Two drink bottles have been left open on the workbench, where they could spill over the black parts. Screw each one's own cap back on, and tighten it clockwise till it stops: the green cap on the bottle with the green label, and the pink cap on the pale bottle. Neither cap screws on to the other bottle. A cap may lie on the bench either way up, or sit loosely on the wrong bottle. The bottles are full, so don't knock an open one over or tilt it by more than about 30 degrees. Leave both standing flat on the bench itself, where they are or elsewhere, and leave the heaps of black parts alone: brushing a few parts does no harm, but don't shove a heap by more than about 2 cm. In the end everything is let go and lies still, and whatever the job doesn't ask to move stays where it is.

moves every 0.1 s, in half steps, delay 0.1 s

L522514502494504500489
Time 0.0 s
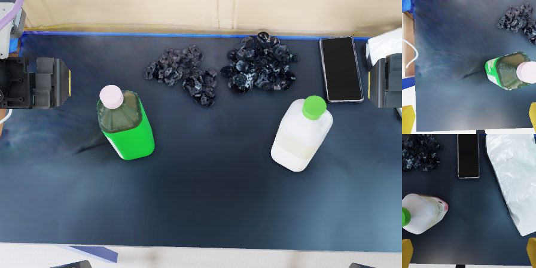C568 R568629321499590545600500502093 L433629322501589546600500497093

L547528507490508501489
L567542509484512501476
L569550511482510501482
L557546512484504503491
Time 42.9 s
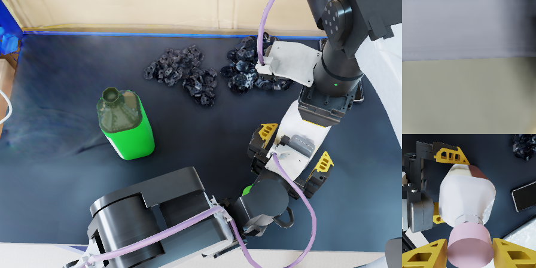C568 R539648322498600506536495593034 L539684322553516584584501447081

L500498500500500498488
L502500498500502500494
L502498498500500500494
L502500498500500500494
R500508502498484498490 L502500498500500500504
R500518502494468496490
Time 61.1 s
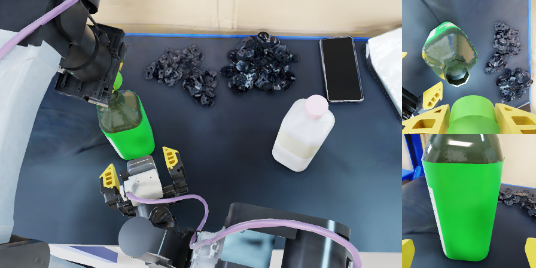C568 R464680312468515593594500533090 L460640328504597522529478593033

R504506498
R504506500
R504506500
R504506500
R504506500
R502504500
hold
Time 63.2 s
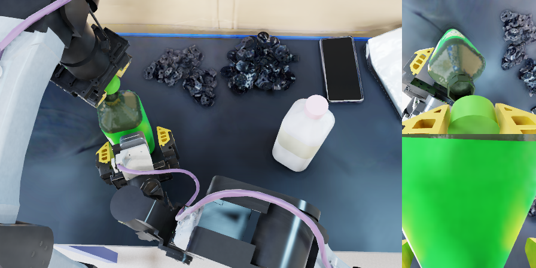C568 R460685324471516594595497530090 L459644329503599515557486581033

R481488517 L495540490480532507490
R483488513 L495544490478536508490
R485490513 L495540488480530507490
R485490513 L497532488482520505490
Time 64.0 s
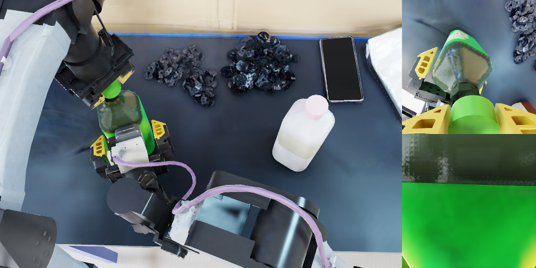C568 R458683327469515594595499531090 L458647329502600509570492571033

L497520490488504503490
L498512494492502503490
L500506496
hold
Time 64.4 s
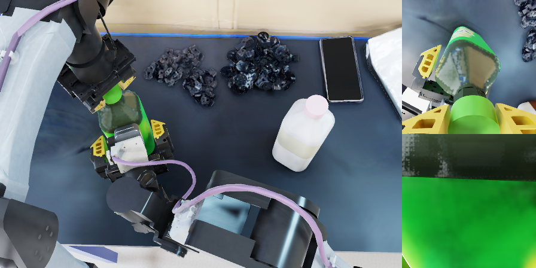C568 R457684327469516594595498532090 L458650328501600504572496569033

hold
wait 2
R500498500502500500479
R500498500502500500479
R500498500500500500489
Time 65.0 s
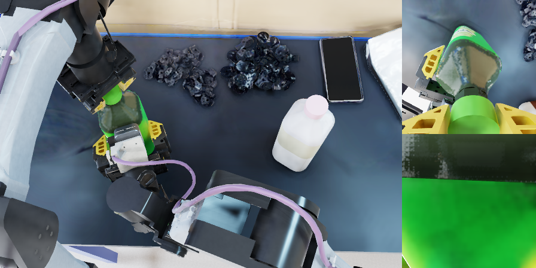C568 R458684327469516594595498531076 L458651328501600503572497569033

R498498498500498502493
R498498498500498502493
R498498498500498502494
R498498498500498502504 L498506500496484500490
L498516500492470501490
L500528500490458503490
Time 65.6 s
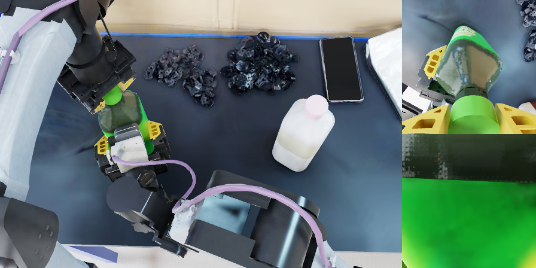C568 R458684327469516594595498531076 L458651327501600503569497572033

L500538502486452503490
L502536502486462501490
L500536502486464501490
L502538502484466503490
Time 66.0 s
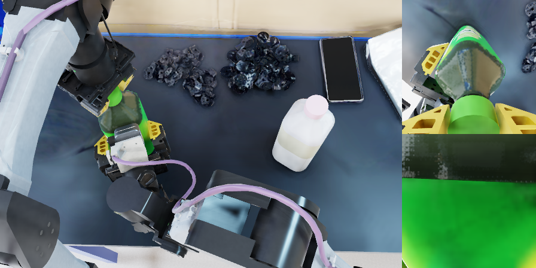C568 R458684327469516594595498531076 L458652328500600502557499582033

L504544502482466503490
L504548502482470503490
L502552502480466503490
L500558502478464504490
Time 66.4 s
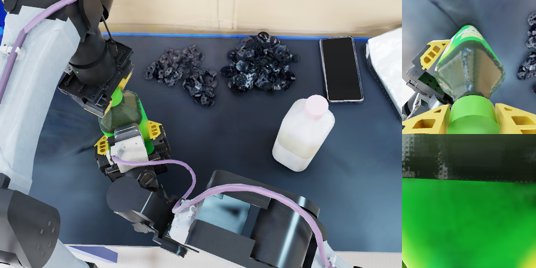C568 R458684327469516594595498532076 L458653328500600501545499589033

L502560502476464506490
L504554502478502502490
L502554502480538499490
L502554502480568499490
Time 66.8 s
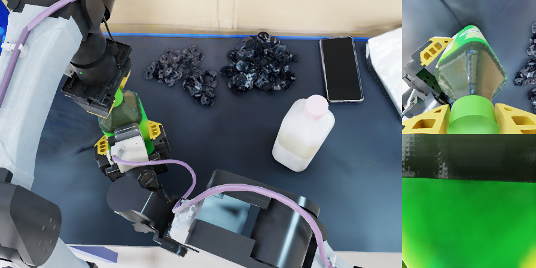C568 R458684327469516594595498532076 L457654328499600499537501593033

L504554502478588498490
L504554502478602498490
R500500500 L500500500500500500490
L500500500500500500490
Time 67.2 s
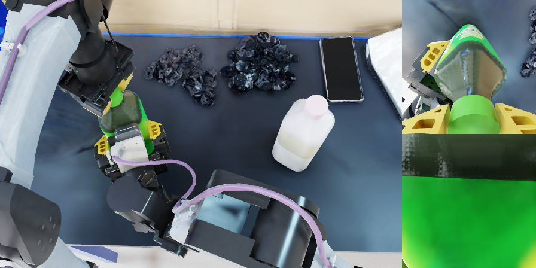C568 R458684327469515594595498532076 L457654328500600499553500585033

hold
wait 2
L500494502502498500490
L500488502504500500490
L500488502504500500526
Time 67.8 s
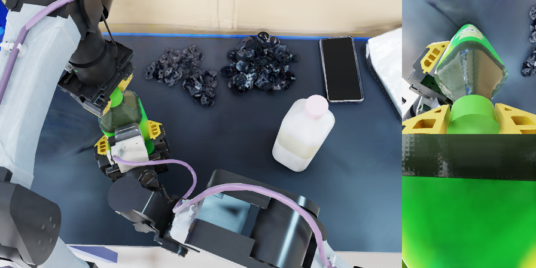C568 R457684327468515594595498532076 L457654328500600499553501585033

L500488502504500500526
L500488502504500500517
L500488502
L500488502
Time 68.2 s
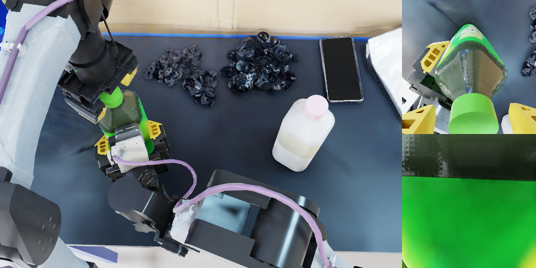C568 R458684327468515594595498532076 L457654328500600499553501585058

L500488502
L500490502504468500500
L500492502502436500500
L500494500502442500500
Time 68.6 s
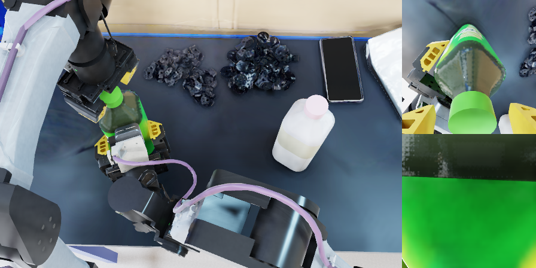C568 R457684327468515594595498532076 L457653328501600500544500590058

L500494500502460500500
L500496500502478500500
L500496500502488500500
L500496500502492500500
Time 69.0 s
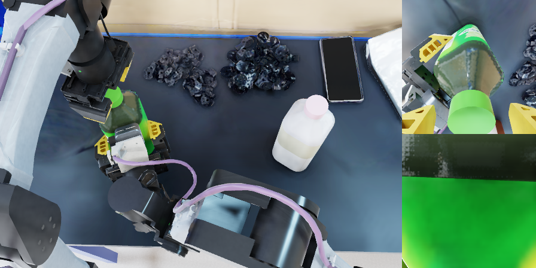C568 R457684327468515594595498532076 L457653328501600500530500596058

hold
hold
hold
hold
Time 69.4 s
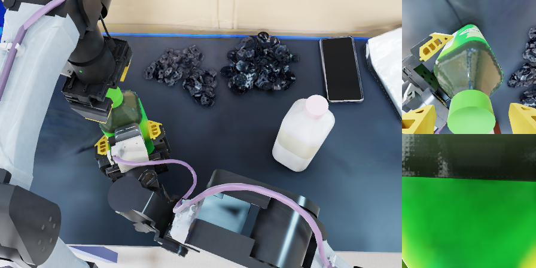C568 R457684327468515594595498532076 L457653328501600500527500596058

hold
L500498500502502500465
L500498500502502500464
L500500500500502500482
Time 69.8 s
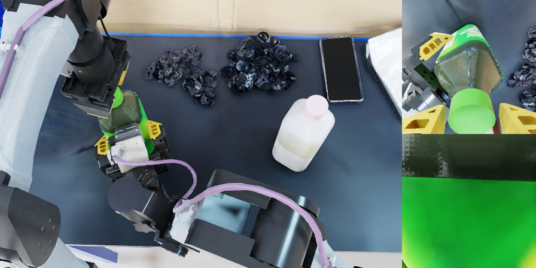C568 R457684327468515594595498532076 L457652328501600500526499596037

L500502502500502500489
L500502502500502500489
L500502502500502500489
L500512504496502500490
L500522506492502503490
L500528506490502503490
L500530506490502503490
L500536506486502503490
L500542506484502503490
L500546506482502503490
L500550506480502503490
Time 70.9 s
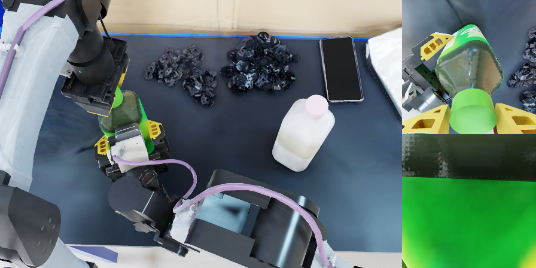C568 R457684327468515594595498532076 L457652328500600500526500596034

L501552508480502503490
L500552506480530503490
L500552506480560501490
L500552506482582499490
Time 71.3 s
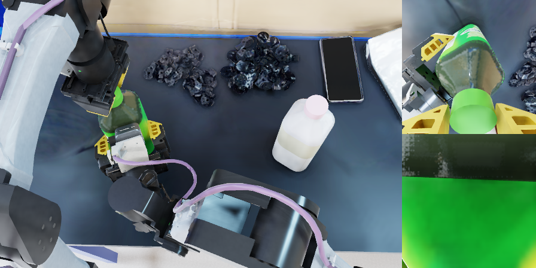C568 R457684327468515594595498532076 L457652328500600499532500595034

L500552506482596499490
L500552506482602499490
L500552506482604499490
L500552506482606499490
